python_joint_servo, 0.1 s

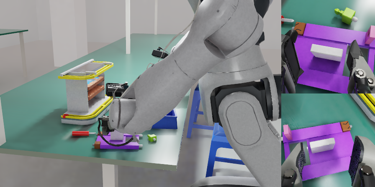R joints -87 -23 39 -107 -64 -8 -14, 285 -144 92, 47 77 -42, 87 -48 10, 56. L joints 95 -32 -59 -84 80 -28 31, 291 268 57, 44 -76 -48, -89 -45 -11, 57. Camera -28 1159 452, 25 -92 -29, -97 -26 0
right.servo_j([-1.513, -0.398, 0.685, -1.861, -1.125, -0.145, -0.242])
right.gripper.move(0.056)
left.servo_j([1.665, -0.551, -1.023, -1.467, 1.400, -0.484, 0.535])
left.gripper.move(0.057)

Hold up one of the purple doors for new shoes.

right.servo_j([-1.525, -0.349, 0.694, -1.833, -1.110, -0.166, -0.301])
right.gripper.move(0.058)
left.servo_j([1.705, -0.488, -1.047, -1.620, 1.358, -0.478, 0.458])
left.gripper.move(0.058)
